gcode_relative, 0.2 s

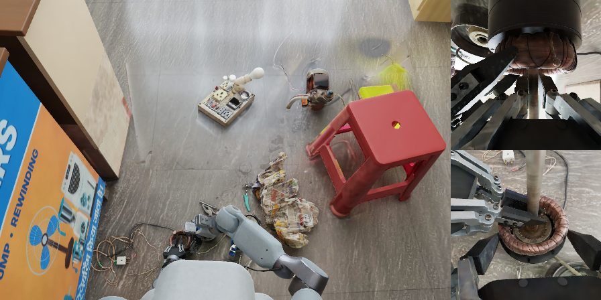R 339 144 86, -13 62 -78, 99 6 -11, 92. L 348 164 98, 81 -4 -58, -7 98 -16, 12. Camera 20 -23 1560, 46 1 -89, 5 -100 2

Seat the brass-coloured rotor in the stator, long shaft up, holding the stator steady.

T1 G91 G1 X0.0 Y0.0 Z0.0 A0.0 B0.0 C0.0 S88.4
T2 G91 G1 X-0.8 Y-0.2 Z-2.2 A0.0 B0.0 C0.0 S0.0
